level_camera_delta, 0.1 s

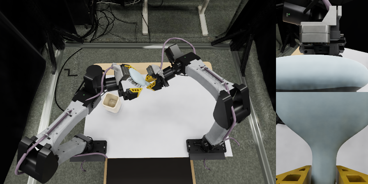R 39 697 314, -84 45 -30, -30 8 95, 23. L -15 617 300, 95 17 26, 28 -10 -96, 94. Camera 900, -1 93 37, 100 1 0

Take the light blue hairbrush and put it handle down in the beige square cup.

R500500500500500500477 L501492509502497499500
